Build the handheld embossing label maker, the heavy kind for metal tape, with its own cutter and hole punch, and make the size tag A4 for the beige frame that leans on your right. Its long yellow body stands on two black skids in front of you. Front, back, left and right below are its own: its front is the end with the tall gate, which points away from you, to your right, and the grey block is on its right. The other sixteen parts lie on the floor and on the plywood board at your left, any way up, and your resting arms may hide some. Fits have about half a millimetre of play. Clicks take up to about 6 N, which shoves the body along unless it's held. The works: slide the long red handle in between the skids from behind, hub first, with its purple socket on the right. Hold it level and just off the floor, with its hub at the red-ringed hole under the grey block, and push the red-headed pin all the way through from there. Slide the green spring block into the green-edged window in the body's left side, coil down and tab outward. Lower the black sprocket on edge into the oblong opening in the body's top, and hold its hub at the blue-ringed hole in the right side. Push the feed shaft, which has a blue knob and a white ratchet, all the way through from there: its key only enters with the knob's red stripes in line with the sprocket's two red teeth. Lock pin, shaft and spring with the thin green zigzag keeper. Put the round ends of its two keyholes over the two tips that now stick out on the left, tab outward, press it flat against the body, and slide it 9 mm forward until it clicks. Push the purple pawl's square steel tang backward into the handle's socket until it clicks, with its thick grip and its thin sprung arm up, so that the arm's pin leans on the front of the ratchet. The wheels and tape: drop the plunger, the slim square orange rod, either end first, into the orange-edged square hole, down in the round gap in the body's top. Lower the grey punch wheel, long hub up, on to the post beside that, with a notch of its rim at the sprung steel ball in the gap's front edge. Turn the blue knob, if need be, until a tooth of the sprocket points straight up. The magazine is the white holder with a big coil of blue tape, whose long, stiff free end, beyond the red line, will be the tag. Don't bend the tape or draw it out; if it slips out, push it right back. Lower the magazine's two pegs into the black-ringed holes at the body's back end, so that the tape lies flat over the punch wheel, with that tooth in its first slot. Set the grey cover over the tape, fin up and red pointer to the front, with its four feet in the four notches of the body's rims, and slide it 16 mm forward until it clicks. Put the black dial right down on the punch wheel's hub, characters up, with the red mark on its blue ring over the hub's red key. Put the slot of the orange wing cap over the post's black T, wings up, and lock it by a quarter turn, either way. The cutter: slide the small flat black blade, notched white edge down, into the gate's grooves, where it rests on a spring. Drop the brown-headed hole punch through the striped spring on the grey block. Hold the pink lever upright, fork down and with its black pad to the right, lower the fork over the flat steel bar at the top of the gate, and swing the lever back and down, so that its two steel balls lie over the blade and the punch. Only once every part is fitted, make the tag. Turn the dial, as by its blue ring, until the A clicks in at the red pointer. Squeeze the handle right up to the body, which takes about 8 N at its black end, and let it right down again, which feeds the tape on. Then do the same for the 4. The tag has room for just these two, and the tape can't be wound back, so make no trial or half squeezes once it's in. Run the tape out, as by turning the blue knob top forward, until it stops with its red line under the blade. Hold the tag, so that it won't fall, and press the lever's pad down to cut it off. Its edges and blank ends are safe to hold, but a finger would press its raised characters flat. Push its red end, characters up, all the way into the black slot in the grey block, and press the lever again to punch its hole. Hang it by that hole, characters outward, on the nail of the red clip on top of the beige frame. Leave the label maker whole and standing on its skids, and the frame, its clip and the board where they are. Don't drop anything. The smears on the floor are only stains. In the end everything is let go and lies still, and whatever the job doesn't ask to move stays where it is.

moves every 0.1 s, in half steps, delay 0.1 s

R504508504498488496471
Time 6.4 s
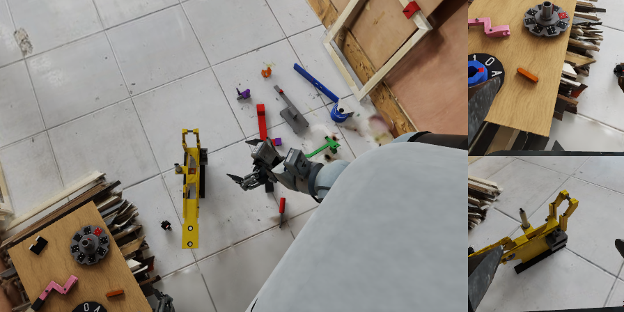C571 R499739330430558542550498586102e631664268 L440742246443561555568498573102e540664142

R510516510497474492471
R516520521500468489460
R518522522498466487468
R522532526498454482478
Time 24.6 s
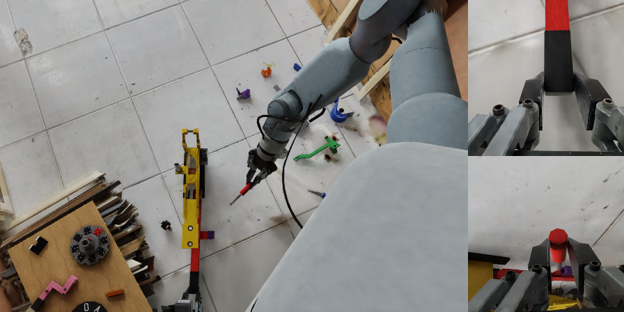C571 R504780324462582457557484419017e577640366 L473791251505569572599490503026e497677140

R411490513519562515490 L498504493
R416494514520564511490 L500502494
R449494496510536504490e501536487 L498502496
R482494481500506503490e507516493 L498500496
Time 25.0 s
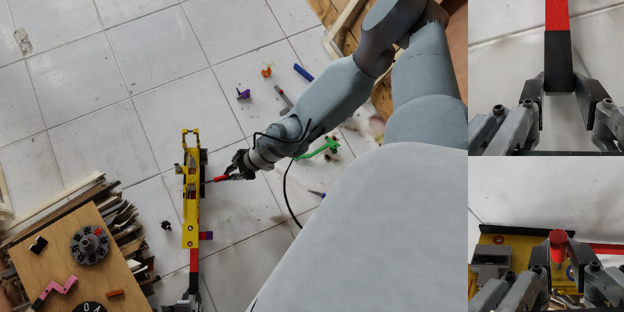C571 R489778327444582486521498402017e579644364 L473792251505570571599490503026e498677140

L498502496
R499498504 L498502496
R500500503 L500502494
R500500503 L500502494
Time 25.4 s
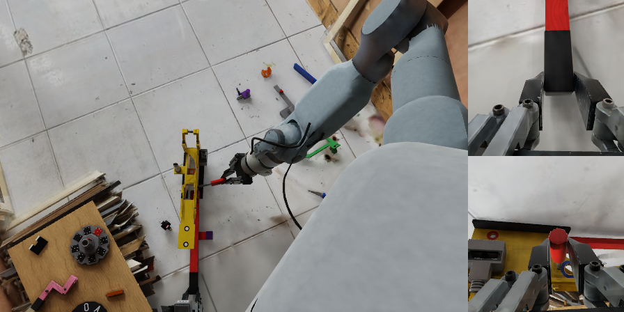C571 R489778327444581486522498402017e580645363 L472792250505570571599490503026e498677140

R499500504 L500502494
R500498503 L500502494
L498502496
hold
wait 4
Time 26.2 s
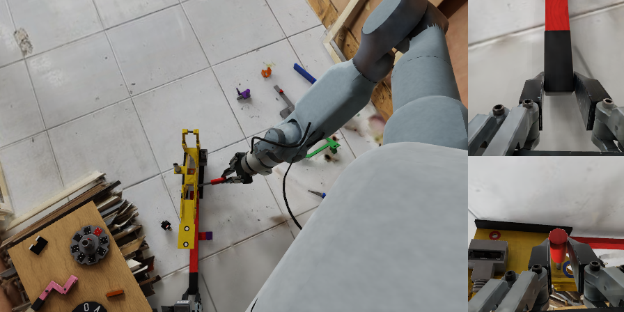C571 R489778327443581486522498402017e580645363 L472792250505570571599490503026e498677140

hold
L499500499
L496500499
L493500499
L492502500500502500490
L490500502
L489500503499502501490
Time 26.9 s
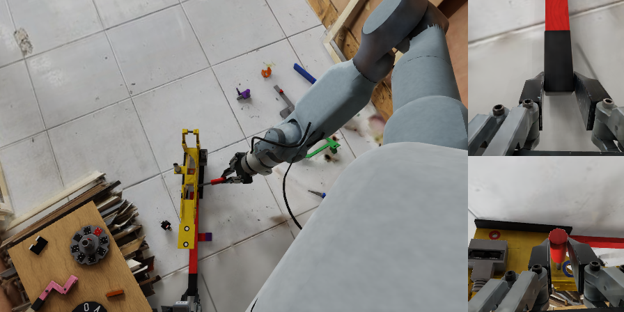C571 R489778327443581486522498402017e580645363 L471792250506570571599489503026e497677140

L493500504
L493498504
L494498503500502500490
L493500502
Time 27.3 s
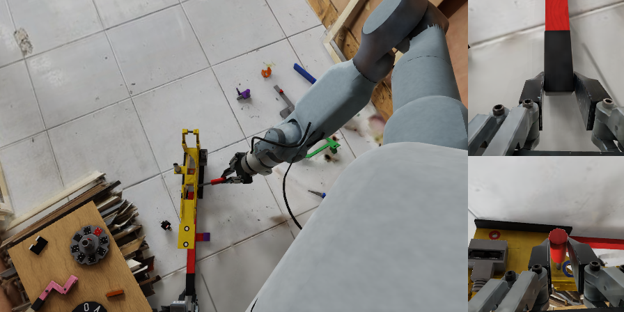C571 R489778327443581486522498402017e580645363 L470792250506571570599489502026e496677140

L489500503499502501490
L492500503
L492498503
L494500503499502501490
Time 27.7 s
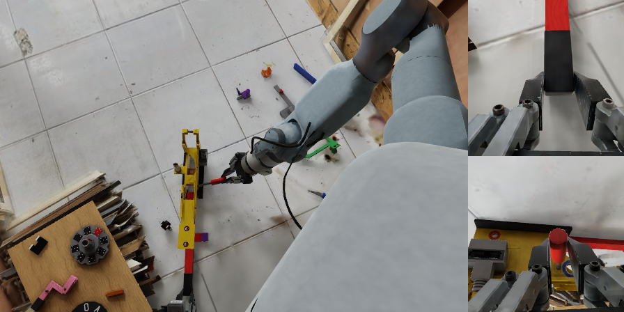C571 R489778327443581486522498402017e580645363 L468792250506571570599490501026e495677141

L493500504499502504490
L492498506500500508490
L493498504500500508490
L496498504500500508490
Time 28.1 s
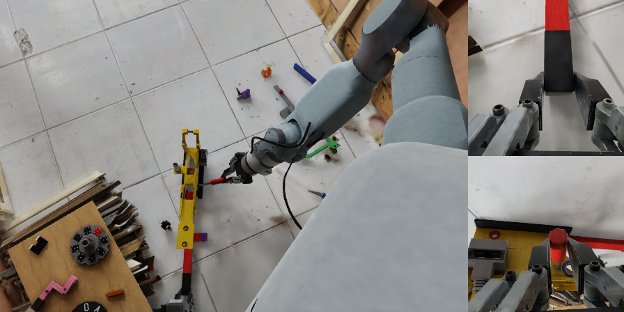C571 R489778327443581486522498402017e580645363 L467792250505572569600493501026e495677141

L499500504500500511490
L502500504502500513490
L504498507502500510490
L504498507500500508490
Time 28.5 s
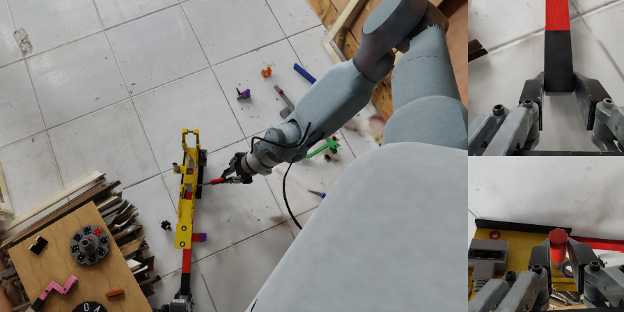C571 R489778327443581486522498402017e580645363 L466793250499572569600501500026e496677140

L505498513
L505498515
L505498518501500499490
L504498523
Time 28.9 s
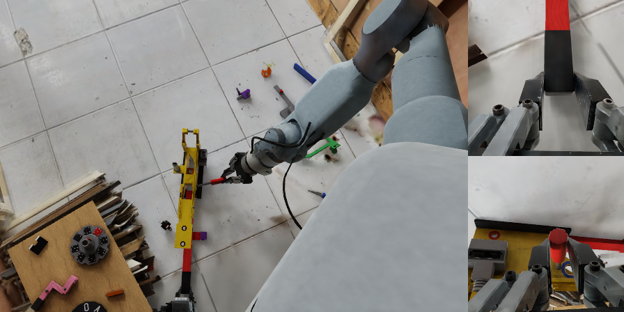C571 R489778327443581486522498402017e580645363 L467793252497573569600503501026e497677140

L503498517
L502498516503500497490
L502498518
L504498523503502497490
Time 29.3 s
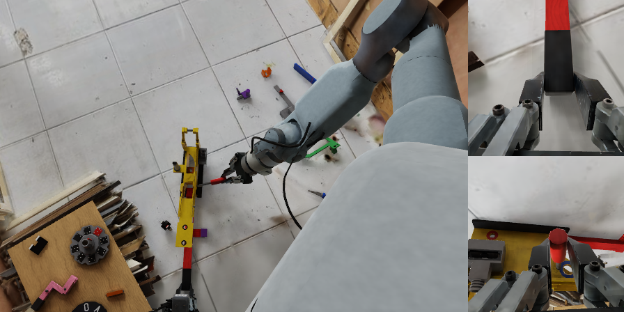C571 R489778327443581486522498402017e580645363 L467793254498572569600501501026e497679142

L504498523
L502498516
L504500507
L503500503
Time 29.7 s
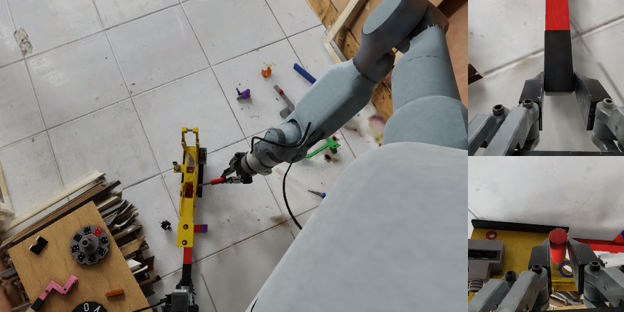C571 R489778327443581486522498402017e580646363 L467792256499572570600501500026e496680143

L503500503
L503500503
L503500503
L503500503
L503498503
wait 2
R507514528499510501490 L502500516
R513528553496520504490 L502500530
R519534567497522503490 L500498535
R519538567500520503490 L500500533
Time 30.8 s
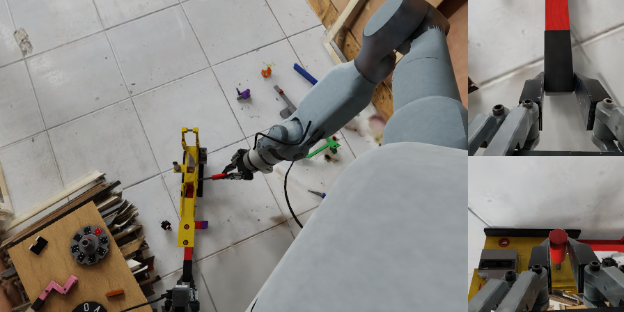C571 R490781333441580489513496401017e581647362 L468792260499571570600501500026e496681145

R516540565500520506490 L497500533
R517542557500518506490 L498500531
R503538547502514504490 L496500537
R486534539501510501490 L496500543
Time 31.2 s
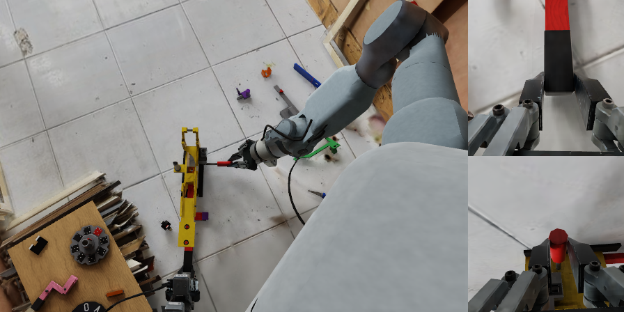C571 R494789346437578497499496400017e581651360 L468793267500572570600500500026e496685150

R482520522 L497500547
R492506512 L497500541
L495500528
L495500523
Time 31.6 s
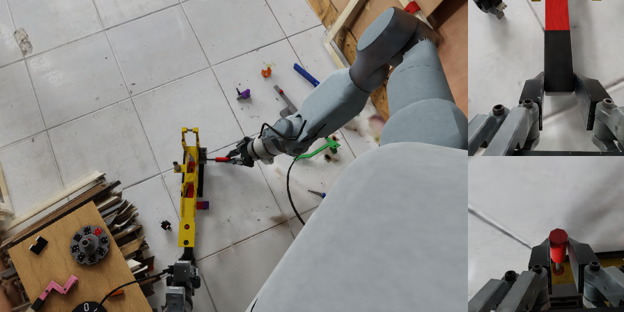C571 R492792348437577499497496400017e580653360 L468792276500571570600500500026e496688154

L496502519
L496500519
L496500510
L496500510
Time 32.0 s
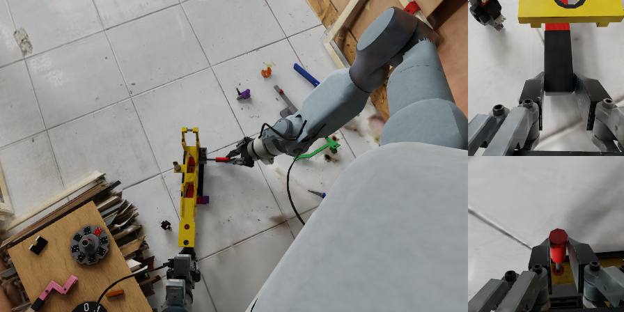C571 R492792348437577499497496400017e580653360 L468792279500571570600500500026e496690157

L498502511
L496500516
L498500514
L496500507
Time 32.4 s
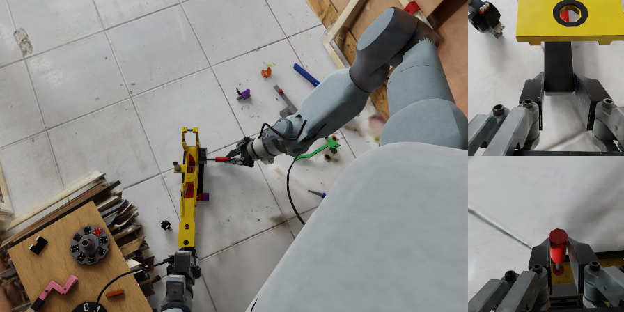C571 R492792348437577499497496400017e580653360 L468792281500571570600500500026e496690158

L496502502
L497502500
hold
L496500502
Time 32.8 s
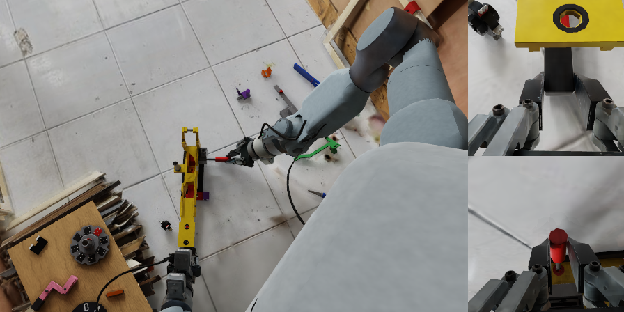C571 R492792348437577499497496400017e579653360 L468792282500571570600500500026e496691159

L496500502
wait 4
R496500502 L499500499
R494500503501496501490 L500500500500498500490
R489500503 L501500499
R487500505 L504500498
R486500500
R489500500
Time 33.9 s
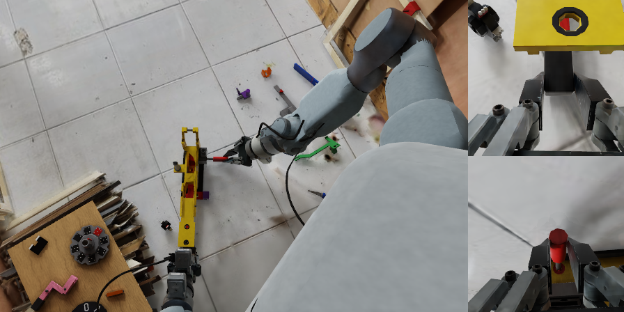C571 R489792348436577498499497400017e578654360 L468792282499571570600501501026e496691159

R489498500
R487498502
R487498502
R487498502
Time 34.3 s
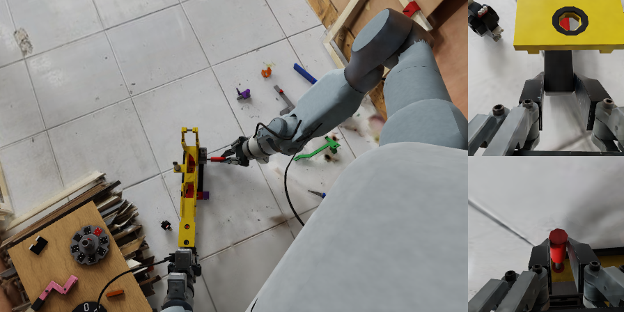C571 R487792348436577498499497400017e577654359 L468792282499571570600501501026e496691159

R492500503
R494498503
hold
hold
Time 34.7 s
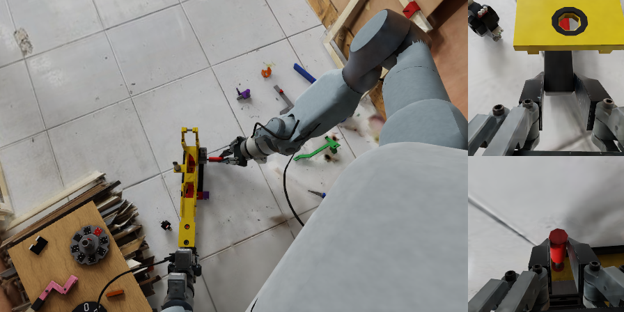C571 R486792348436577498499497400017e576655359 L468792282499571570600501501026e496691159

R490498502
R480498503
R473498502
R475498504
R476498505
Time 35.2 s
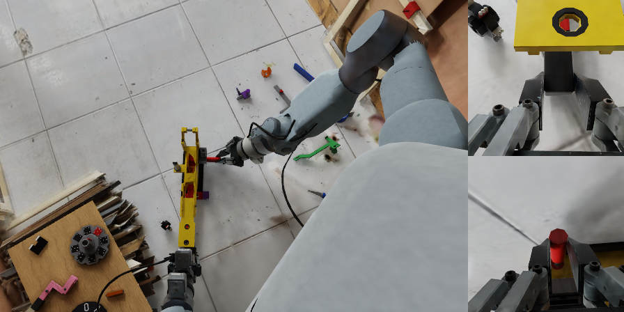C571 R483792348436577498499496400017e575655359 L468792282499571570600501501026e496691159

R479498505
R482498505
R479496505
R476496505500498500490
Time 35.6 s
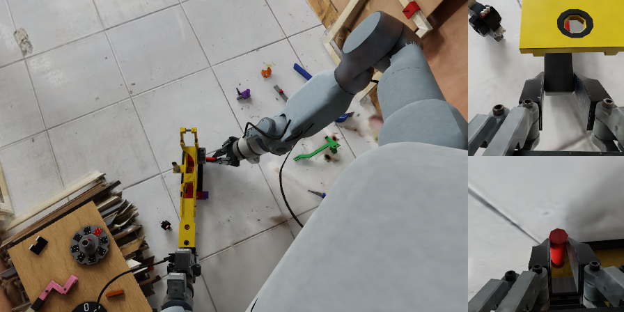C571 R481792348437578498499496400017e573656359 L468792282499571570600501501026e496691159

R482494505
R482494505
R480492503502500504490
R480492503
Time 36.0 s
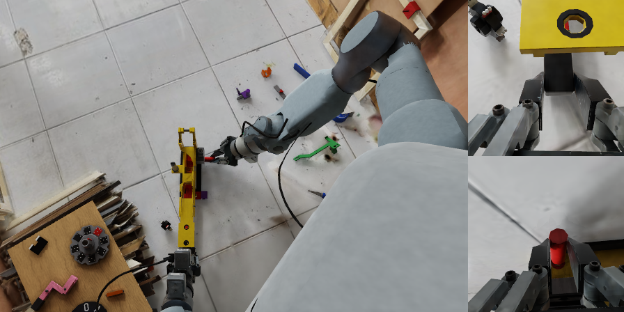C571 R479792348437578497500496400017e572656359 L467792282498571570600501501026e496691159

R483492503
R484492502
R484492502
R484492502
R486492503
R486492503
R484492502
R490494505499498504490
R496494504499496504490
R495494506500496503490
